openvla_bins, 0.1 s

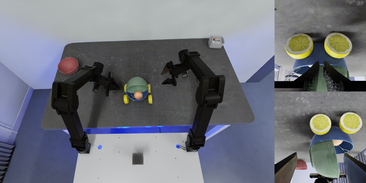R 159 -81 940, -65 38 66, -2 86 -51, 69. L -123 -21 975, 70 36 62, 1 -87 49, 6. Camera 920, -2 -51 -86

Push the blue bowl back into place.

128 128 128 128 128 128 201 135 134 133 127 129 128 16
